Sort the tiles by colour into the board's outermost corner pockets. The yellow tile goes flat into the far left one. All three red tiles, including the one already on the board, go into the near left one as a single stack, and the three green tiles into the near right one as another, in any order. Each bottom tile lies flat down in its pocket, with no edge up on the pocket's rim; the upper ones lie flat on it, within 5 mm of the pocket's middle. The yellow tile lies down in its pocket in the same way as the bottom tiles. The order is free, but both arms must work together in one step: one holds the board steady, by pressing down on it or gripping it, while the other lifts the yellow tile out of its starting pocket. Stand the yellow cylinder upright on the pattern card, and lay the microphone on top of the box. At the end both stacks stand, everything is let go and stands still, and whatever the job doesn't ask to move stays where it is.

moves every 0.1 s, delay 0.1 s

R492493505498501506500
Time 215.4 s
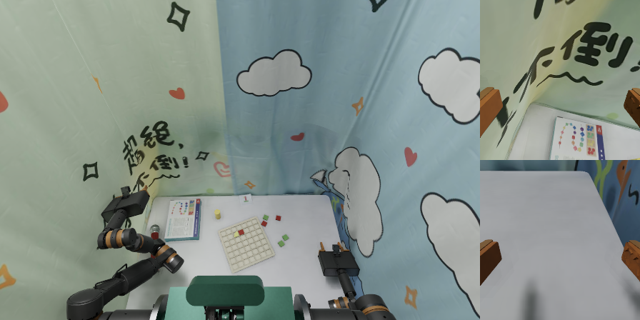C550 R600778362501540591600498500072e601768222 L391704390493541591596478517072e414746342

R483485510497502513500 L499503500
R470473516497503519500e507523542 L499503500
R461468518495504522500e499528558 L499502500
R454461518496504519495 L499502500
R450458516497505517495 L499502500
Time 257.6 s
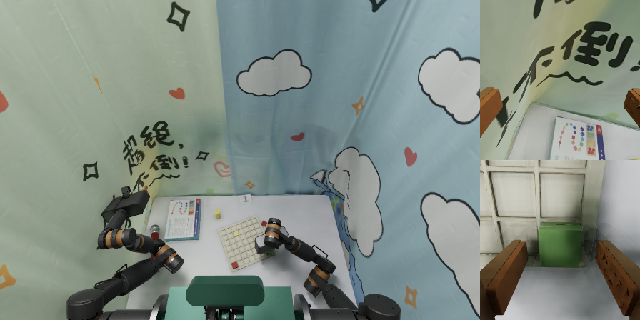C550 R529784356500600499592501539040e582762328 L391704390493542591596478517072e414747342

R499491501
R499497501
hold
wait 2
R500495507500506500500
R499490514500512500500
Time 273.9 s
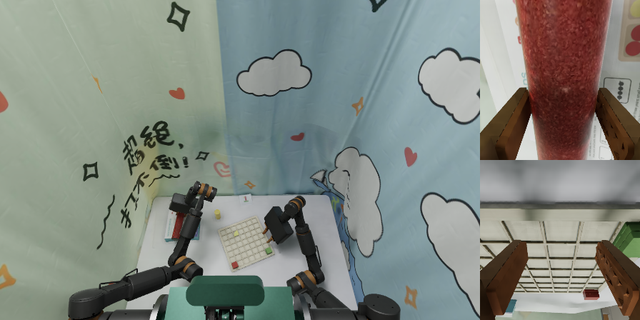C550 R526783371455587483537501407040e569766322 L420774397458591502591542496035e436747330

L503512504
L501508501
L500502500
hold
hold
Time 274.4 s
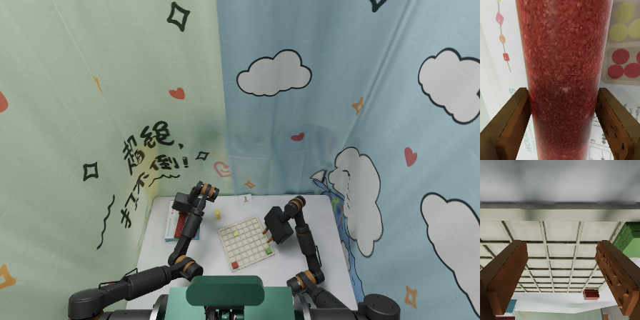C550 R526783371455587483537501407040e569766322 L422777399458591503591542495035e436747330

L500501500500500500514
L500501500500500500511
L500500500500500500507
hold
hold
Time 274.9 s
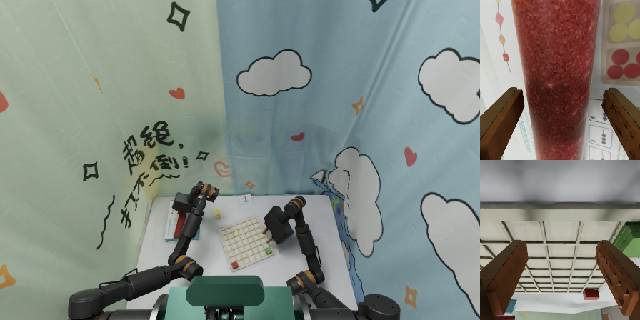C550 R526783371455587483537501407040e569766322 L422777399458591503591542495046e436747330

hold
L503494499
L505488499
L507482500
L507477501
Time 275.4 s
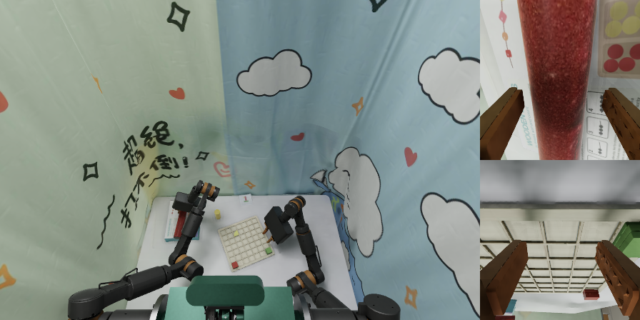C550 R526783371455587483537501407040e569766322 L423774398459591502591542495046e437745331

L504480501
L502484501
L501492501
L501497500
hold
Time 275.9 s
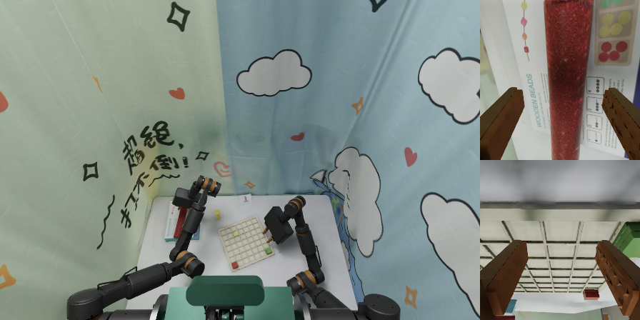C550 R526783371455587483537501407040e569766322 L425766399458591503591542495046e438741333

hold
L500500503502500500500e499502500
L501500509507499500500e495507499
L503500515514497500500e489515497
L507500518520497499500e485522494
L515501518523499497500e482527490
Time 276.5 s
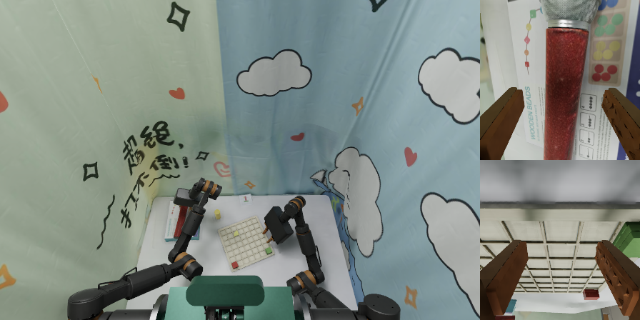C550 R526783371455587483537501407040e569766322 L426766404459590516591541504046e435745332

L526502514524502494500e479530487
L537504507523505490500e478531485
L547507496520507488500e478531482
L553509485516509486500e480528480
L554511476512510485500e481525480
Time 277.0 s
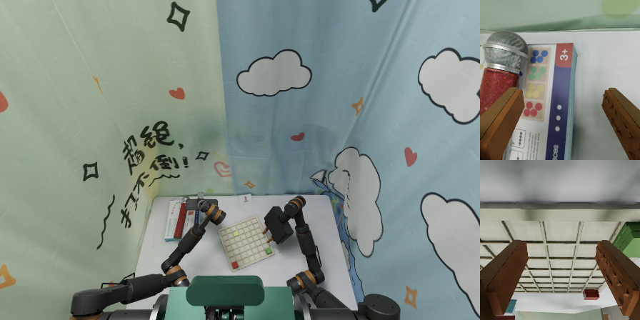C550 R526783371455587483537501407040e569766322 L446767408476581554597520512046e425759326

L549512471508509486500e484521482
L538510473504508489500e488515485
L522506482501505493500e493509491
L508503493500502498500e497503496
L502501499
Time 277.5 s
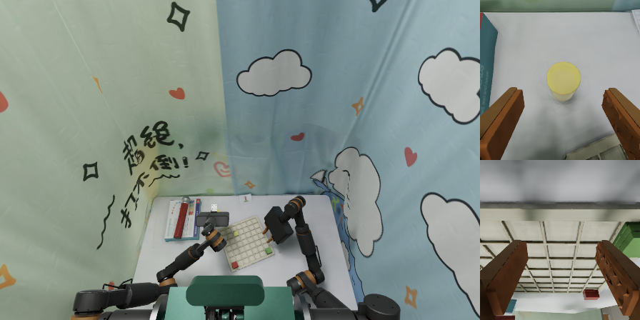C550 R526783371455587483537501407040e569766322 L465770397500577564600500501046e419768318

hold
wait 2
L500507502
L500514505501500499500
L499516508
L498517510e505505488
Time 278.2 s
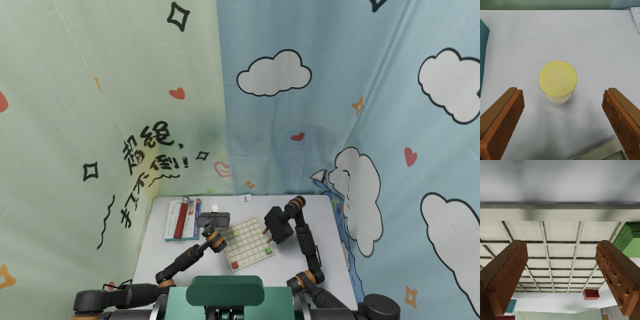C550 R526783371455587483537501407040e569766322 L466774398501576565600499500046e418769317

L499514510e509504487
L501514508
L500507505500500500474
L499502501500500500474
L500500500500500500483
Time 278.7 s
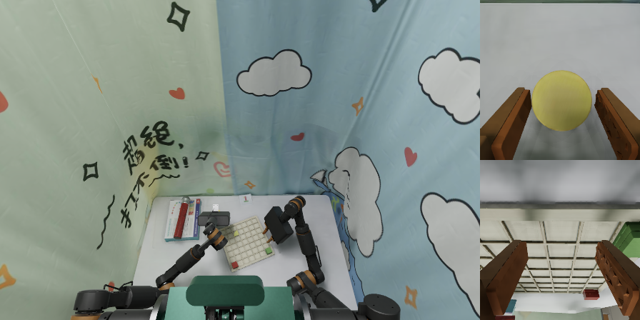C550 R526783371455587483537501407040e569766322 L466780402500576565600499500033e419771314

L500500500500500500492
L500500500500500500493
L500500500500500500492
L500496500
L500491500
L500489501e512497498
L500489501e513497497
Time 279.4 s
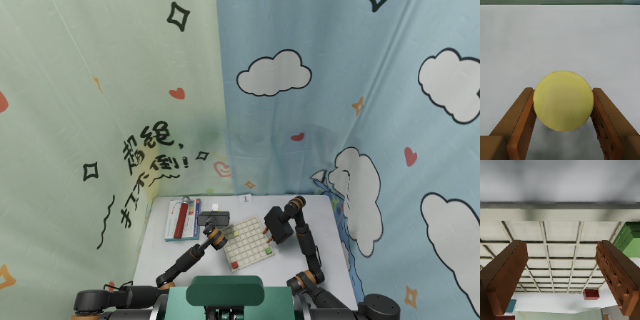C550 R526783371455587483537501407040e569766322 L465778403500576565600500500028e419770314

L501494499
hold
hold
hold
L510500507500503500490
L520500513500507500490
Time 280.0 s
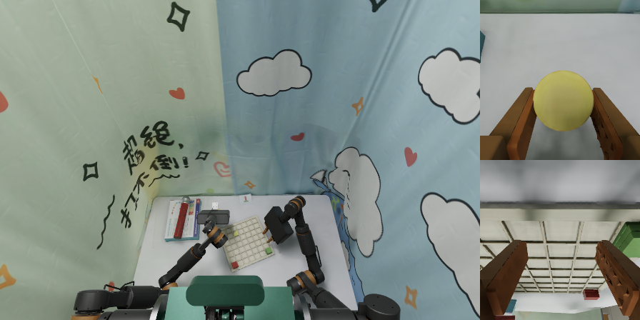C550 R526783371455587483537501407040e569766322 L466776403501576565600499499028e423769315

L531498522500512500490
L540498528500516500490
L546496533500518500490
L549497535500519501490
L545496532501517501490
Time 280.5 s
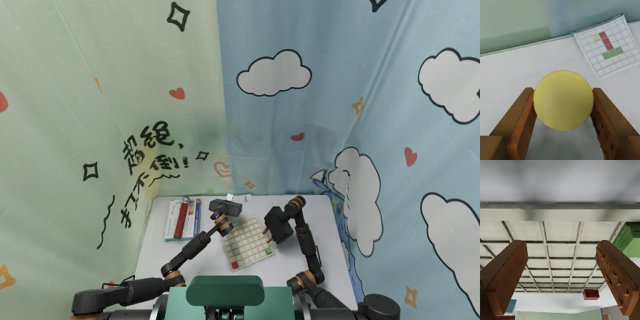C550 R526783371455587483537501407040e569766322 L486776416519576562596499472028e426760324

L541496530501516500490
L530501522500512500490
L520503516500508500490
L511508508500504500490
L503510503
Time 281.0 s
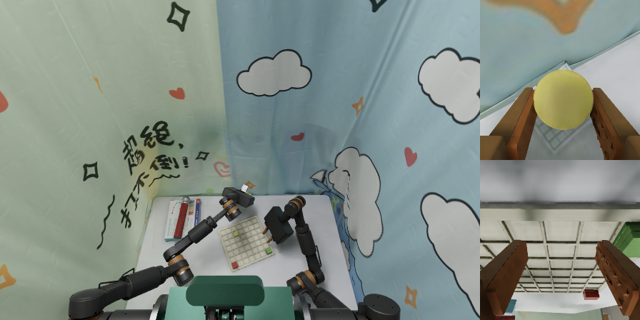C550 R526783371455587483537501407040e569766322 L503777428532576556587500451028e429748335

L500508500
L500503500
hold
hold
hold
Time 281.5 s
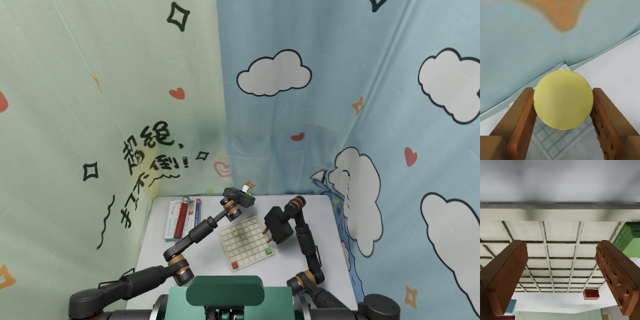C550 R526783371455587483537501407040e569766322 L504779428532576556587500450028e429748335

hold
L500500500500500500519
L500500500500500500519
L500500500500500500513
hold
hold
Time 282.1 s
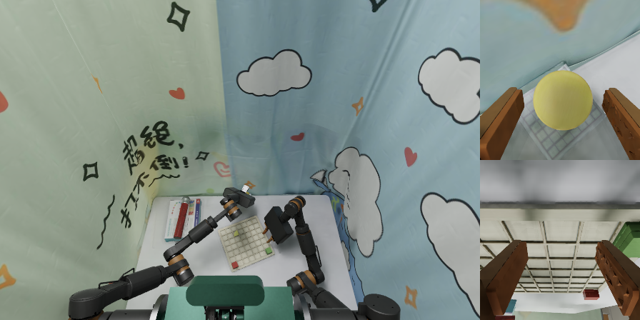C550 R526783371455587483537501407040e569766322 L504779428532576556587500450046e429748335

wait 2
L498494496
L495489492
L494484489
L492481486
L493484488
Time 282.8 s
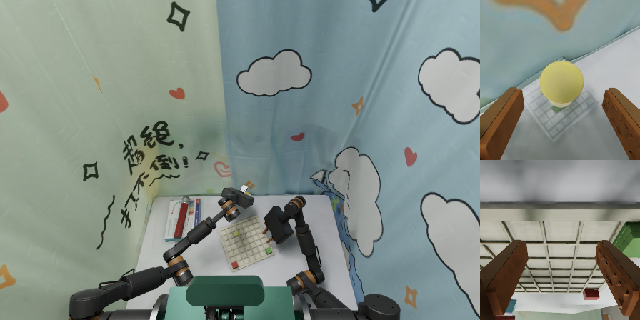C550 R526783371455587483537501407040e569766322 L502774425532576556587500451046e429750334

L495488491
L498494495
L500498499
hold
hold
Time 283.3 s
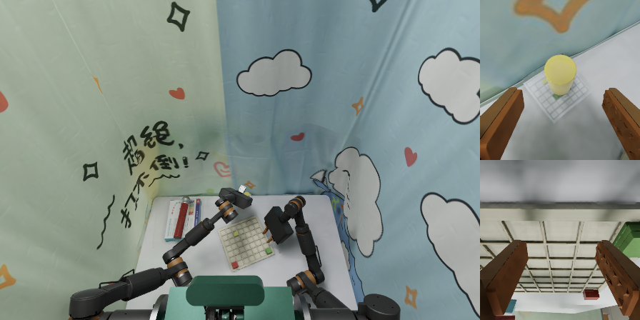C550 R526783371455587483537501407040e569766322 L500769421533576556587499451046e428751333

L498502490497504504500
L496505479494509507500
L494506468490515511500
L492508459487519516500
R501504501 L492507454486521517495
R502508501499499499500 L491507450485522518495
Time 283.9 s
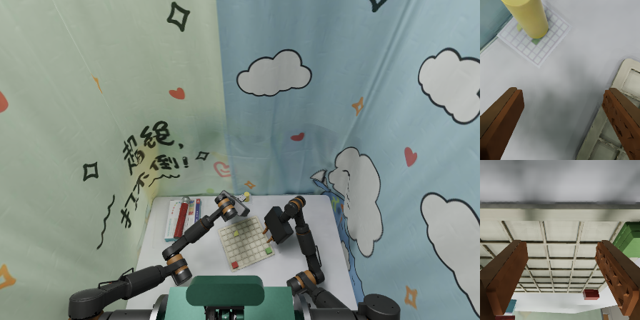C550 R526783371455587483537501407040e569766322 L496774405526591533571506430045e428748336

R502508500 L491508451485522518500
R500507500 L492509453485521518500
R500506500 L493511464488516514500
R500505500 L496513475492512510500
R500504500 L498518487496506505500
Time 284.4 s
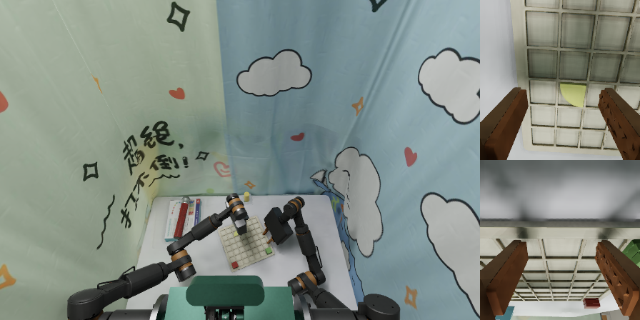C550 R526786372455588482538500407040e570766321 L492779382503600503540501408041e434741338

R500503499 L499521497
L500513499
L499504499
hold
hold
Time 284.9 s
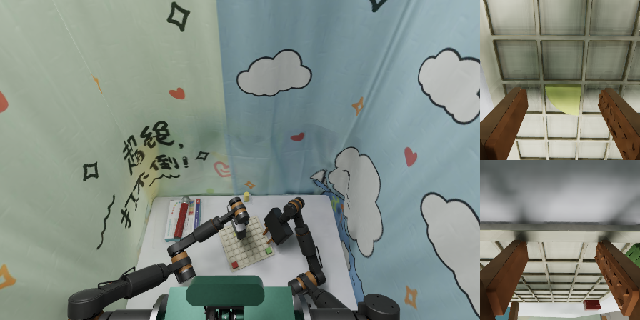C550 R526787372455588482538500407040e570767321 L491785380500600500537500407041e434743337

hold
L499504499
L498507499
L498508499
L499508500
L500506500
L500504500
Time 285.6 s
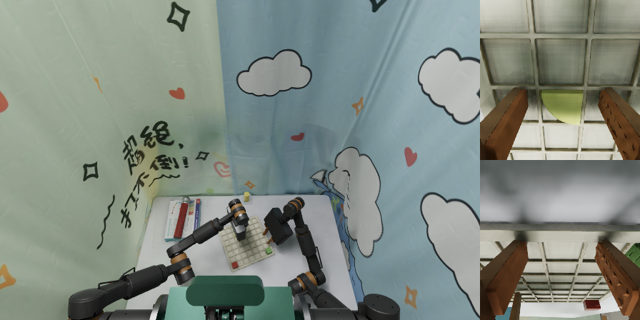C550 R526787372455588482538500407040e570767321 L491788379501600501537500407041e433744336

L500502500500501500476e504503495
L500501500499501500476e504502495
L501501499499500499485
hold
hold
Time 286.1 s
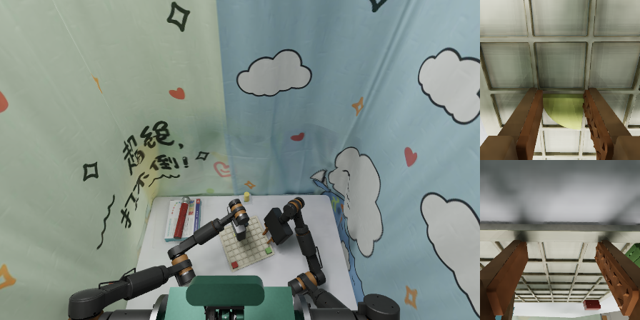C550 R526787372455588482538501407040e570767321 L491789379501600501536500407023e434745335

hold
L500497500500500500506
L500494500
L500489500
L500485500
L500490500
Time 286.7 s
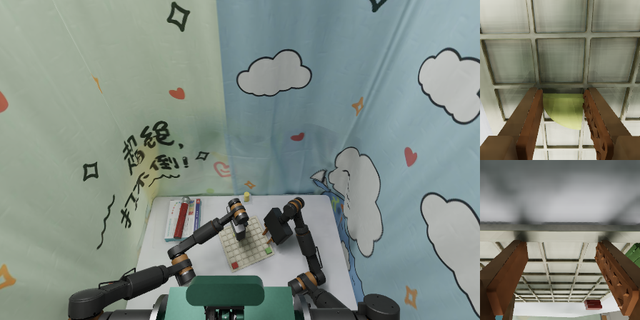C550 R526787372455588482538501407040e570767321 L490787379501600500536500407023e434745335

L500496500
hold
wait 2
L494493503502499499500
L488487505504499499500
L478490510506499498500
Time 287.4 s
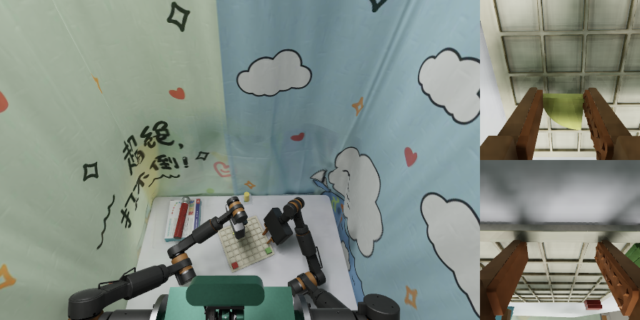C550 R526787372455588482538501407040e570767321 L489782380502600502536501407023e433745335

L470493516507499497500
L473505512505499497500
L480513505504499498500
L488516496
L493514491
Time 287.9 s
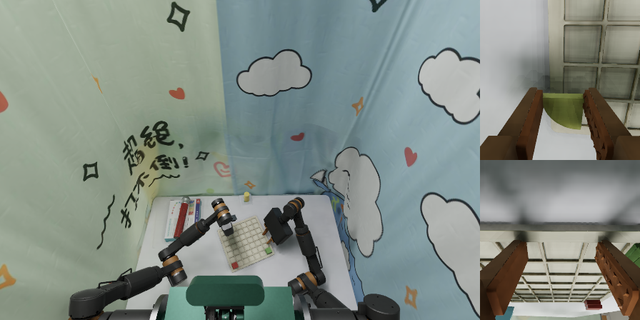C550 R526787372455588482538501407040e570767321 L477783384506599512539509408023e423752335

L497508494
L499502498e503504495
Le503502496
hold
hold
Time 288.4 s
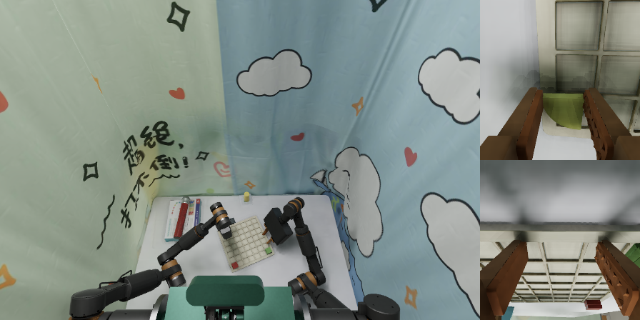C550 R526787372455588482538501407040e570767321 L476786383505599512538509408023e421755332

hold
L500503497
L499506495500499499500
L498506496
L498504497
L499502497
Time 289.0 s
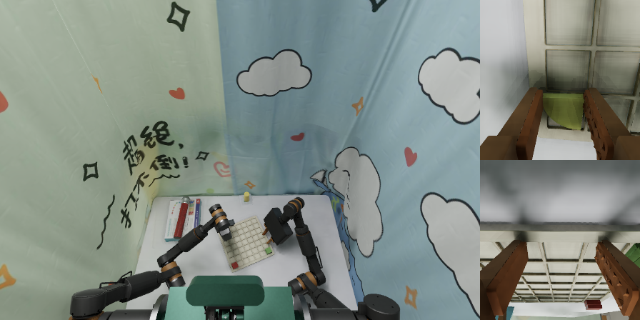C550 R526787372455588482538501407040e570767321 L476787381507599512539508408023e421757331

L499501497
L499500498e504503495
Le505502495
hold
hold
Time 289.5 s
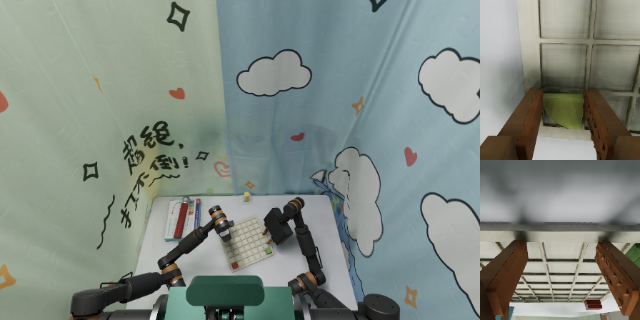C550 R526787372455588482538501407040e570767321 L475788380506599512539509408023e421758329

hold
L500500500500500500516
L500500500500500500516
L500500500500500500510
hold
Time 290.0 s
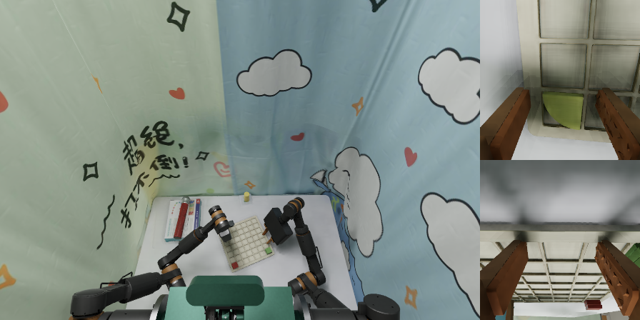C550 R526787372455588482538501407040e570767321 L475788380506599512539509408038e422758329

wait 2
L500497500
L500493500
L500489500
L500486500
L501491501
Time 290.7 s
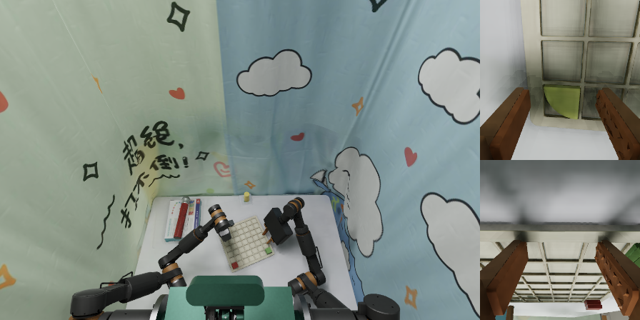C550 R526787372455588482538501407040e570767321 L475785380506599512539508408038e422757330

L501497501
hold
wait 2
R501490501 L498491500499500501500
R502480502 L496482500498500502500
R508472508 L491473502497500502500
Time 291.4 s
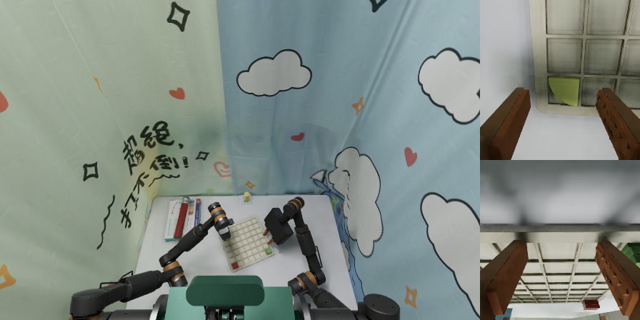C550 R527785371456588481538499408040e570766322 L474781380505599511539508408038e424755332

R514469512 L486467503495500502500
R520473517 L481468505495500502500
R524477520 L478471507496501502500
R521483518 L481478506497500502500
R517486515 L486484504498500501500
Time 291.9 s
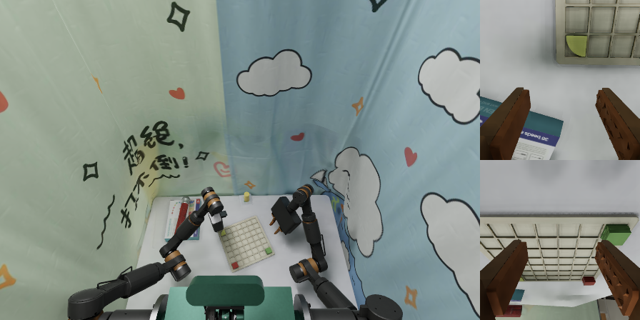C550 R535772379456588482538500408040e573759332 L466766381501600502538501408038e425746338

R509492507 L493492502
R502498502 L498498501
hold
hold
hold
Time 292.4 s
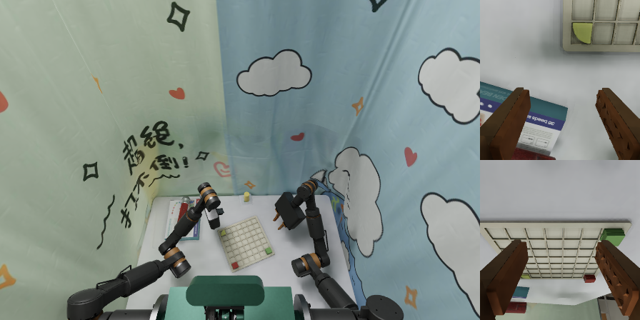C550 R539769382456588482538500407040e575756336 L463763382501600500538500408038e425744340

hold
hold
hold
hold
hold
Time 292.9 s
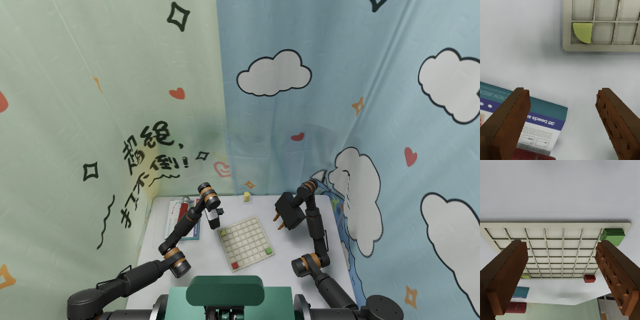C550 R539769382456588482538500407040e575756336 L463763382501600500538500408038e425744340

hold
hold
hold
hold
hold
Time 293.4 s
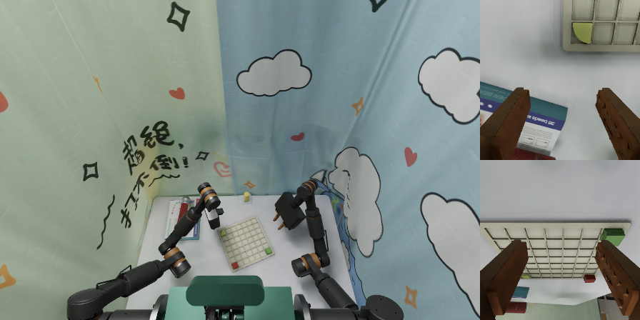C550 R539769382456588482538500407040e575756336 L463763382501600500538500408038e425744340

done
